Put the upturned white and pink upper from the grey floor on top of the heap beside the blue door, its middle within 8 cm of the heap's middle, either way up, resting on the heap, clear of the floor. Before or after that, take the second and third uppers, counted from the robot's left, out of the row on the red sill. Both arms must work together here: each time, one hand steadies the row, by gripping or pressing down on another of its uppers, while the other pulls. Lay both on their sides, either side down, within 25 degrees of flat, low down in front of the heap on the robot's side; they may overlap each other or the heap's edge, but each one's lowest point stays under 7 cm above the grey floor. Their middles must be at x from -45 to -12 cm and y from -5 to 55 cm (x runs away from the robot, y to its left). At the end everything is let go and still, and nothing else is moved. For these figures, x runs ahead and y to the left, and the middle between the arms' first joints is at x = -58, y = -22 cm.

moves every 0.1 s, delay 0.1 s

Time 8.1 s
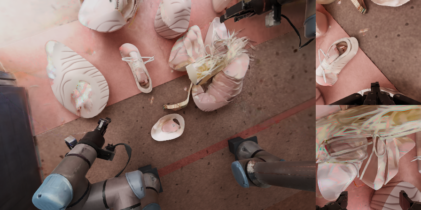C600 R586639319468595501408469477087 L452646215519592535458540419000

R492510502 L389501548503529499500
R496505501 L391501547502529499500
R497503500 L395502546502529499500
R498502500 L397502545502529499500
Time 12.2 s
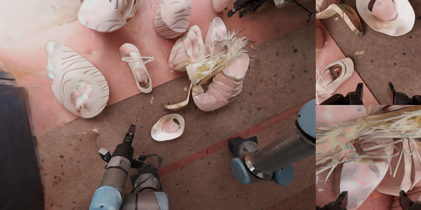C600 R604650329469591474410462477087 L491652195513592538472540413044

L596507453500475500500
L597506453501475500500
L600506453501474500500
R500498501 L601508452501473501500
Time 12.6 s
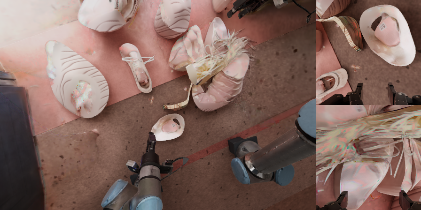C600 R604650329469591474410462477087 L512653184505592538489538408044

R500498501 L603509450501472501500
L597521449502476501500
L591532448502480500500
L573541452503485500500
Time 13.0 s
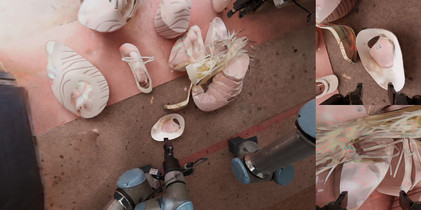C600 R604650329469591474410462477087 L532657175497593537506537407044

L554547458502491500500
L533543469502495500500
L519536479
L510524488
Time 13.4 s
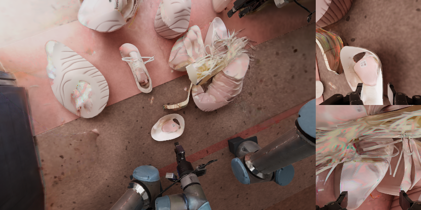C600 R604650329469591474410463477087 L545668165494592538513539409044

L506514494
L503507497
L502503499
hold
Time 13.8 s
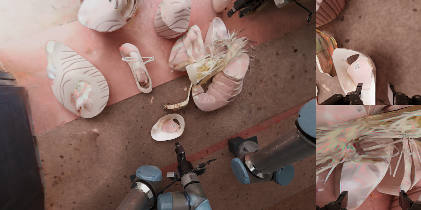C600 R604650329469591474410463477087 L546671164494592539513539409044

hold
hold
hold
hold
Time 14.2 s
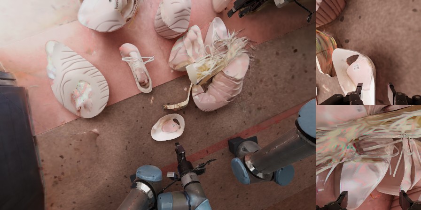C600 R604650329469591474410463477087 L546671164494592539513539409044

L499509504
L498518507
L497530513500499500500
L496540517
L496543518
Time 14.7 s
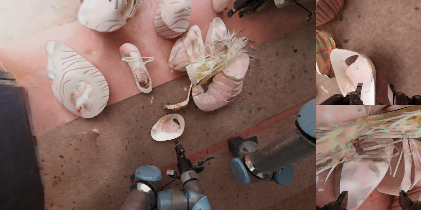C600 R604650329469591474410463477087 L546676166494592539513539409044

L496544519
L495542518
L495541518
L496534515
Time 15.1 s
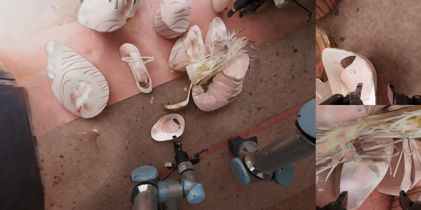C600 R604650329469591474410462477087 L546687170494592539514539409044

L497528512
L498519508
L498512505
L499506503
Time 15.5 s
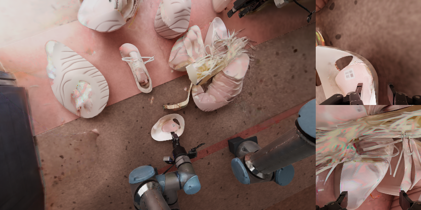C600 R604650329469591474410462477087 L545693173494592539514539409044

L500503501
hold
hold
hold
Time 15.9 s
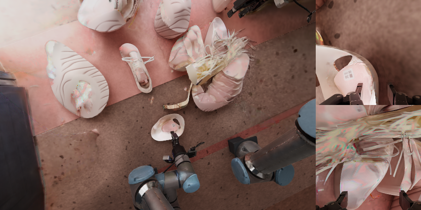C600 R604650329469591474410462477087 L545694173494592539514539409044

hold
hold
L500499500500500500460
L500499500500500500460
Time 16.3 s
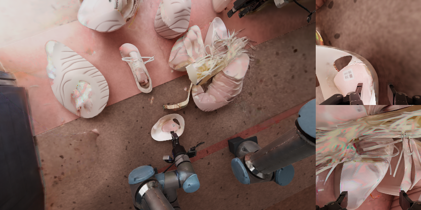C600 R604650329469591474410462477087 L545694173494592539514539409044

L500498500500500500460
L500498500
L500498499500500500469
L500498499500500500484
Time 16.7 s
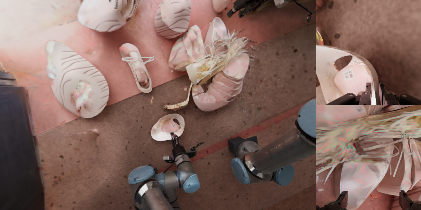C600 R604650329469591474410462477087 L545693173494592539514539409004

L500498499500500500495
L501498499500500500495
L500496499
L500493499
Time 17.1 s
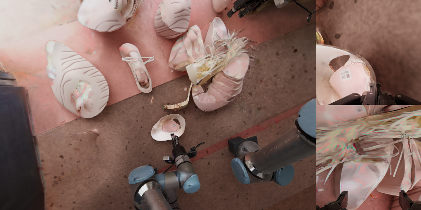C600 R604650329469591474410462477087 L545693173494592539514539409003

L500490499
L501487500
L501489500
L501492500
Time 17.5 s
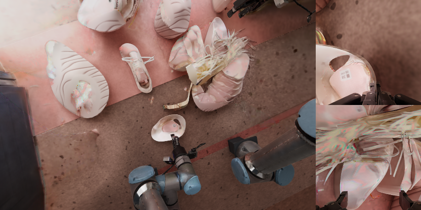C600 R604650329469591474410462477087 L545690173494592539514539409002

L500495500
L500497500
hold
hold
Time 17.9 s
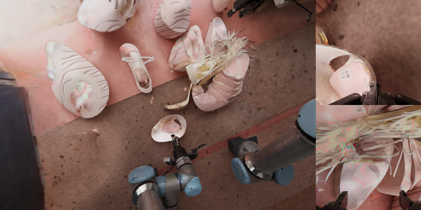C600 R604650329469591474410462477087 L545689173494592539514539409002

hold
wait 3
L497492501
L493483503
L485463507
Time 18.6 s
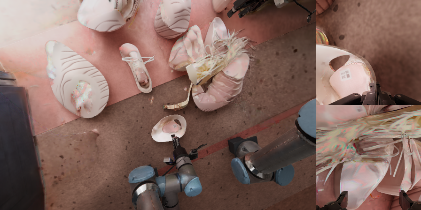C600 R604650329469591474410462477087 L544688173494592539514539409002

L478447510
L470428514
L464415516
L456412519
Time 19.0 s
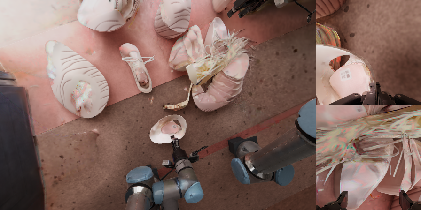C600 R604650329469591474410462477087 L540675176494592539514539409002

L449412521
L439423525500504500497
L432433528500508499497
L423449533501514499497
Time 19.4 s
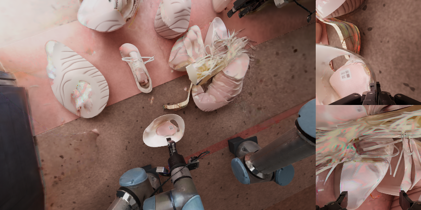C600 R604650329469591474410462477087 L527655181495592539512539409002

L416462536501519499497
L408475540502522499497
L403485543502524500497
L398492545502526500497
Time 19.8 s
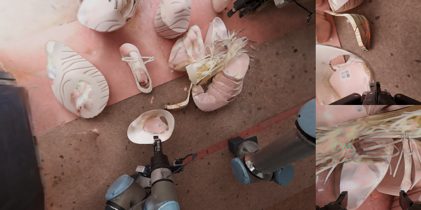C600 R604650329469591474410462477087 L508646190501592539499539408002

L394496548503527500497
L390498549503527499497
L387499550503528499497
L385500550503528499497
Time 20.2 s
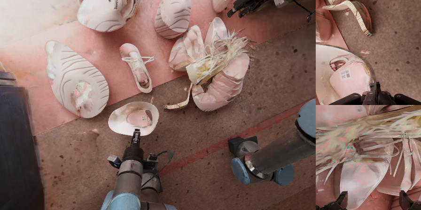C600 R604650329469591474410462477087 L485645201510592538479539410002

L386501550503528499497
L388502548503527499497
L390502547502526499497
L391502546502526499497
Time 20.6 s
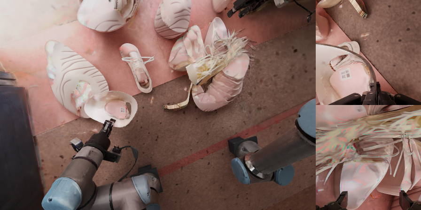C600 R604650329469591474410462477087 L458645213519591536459541418002

L392502545502526499497
L393502545502526499497
L394502544502526499497
L396502544502526499497
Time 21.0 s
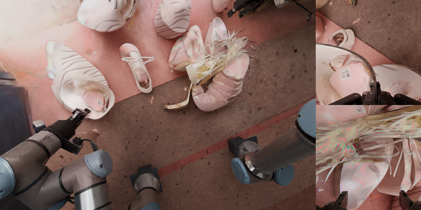C600 R604650329469591474410462477087 L433645225527591532443542430002

L398503543501526499497
L410510538501523499498
L422518532501520499498
L444533522501514499498
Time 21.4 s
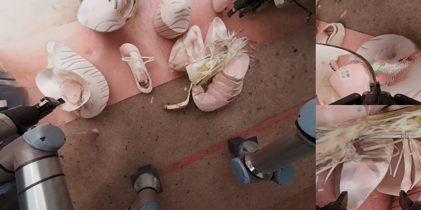C600 R604650329469591474410462477087 L409646235534590527430543443002

L463546515500509499498
L479547508500505499498
L489544504
L495536502
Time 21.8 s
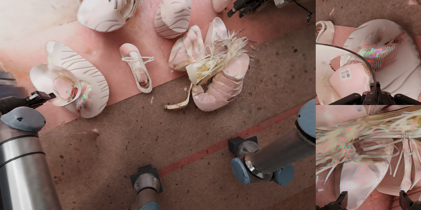C600 R604650329469591474410462477087 L400656239536590525426544449002

L498530501
L499521500
L500515499
L500509499
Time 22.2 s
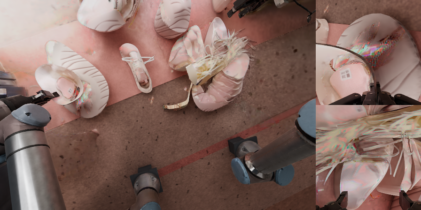C600 R604650329469591474410462477087 L400663239537590525426544449002

L500505499
L501503499
L501502499
L501502499
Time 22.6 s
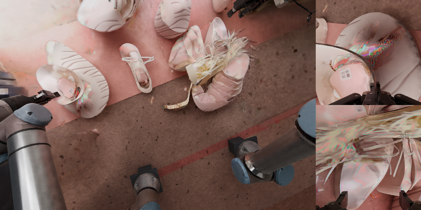C600 R604650329469591474410462477087 L400664239537590525426544449002

hold
hold
hold
hold
